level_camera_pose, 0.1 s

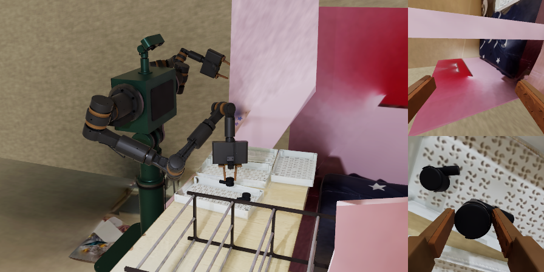R 106 727 1501, 1 98 -22, -100 1 -1, 34. L 135 441 2264, 89 35 -31, -32 94 14, 72. Camera 814, 0 34 94, 100 0 0
R526682625501598478400501499034 L534610816589535469468594514072

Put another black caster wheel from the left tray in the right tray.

R526682625501598478400501499023 L534610816589535469468594514071
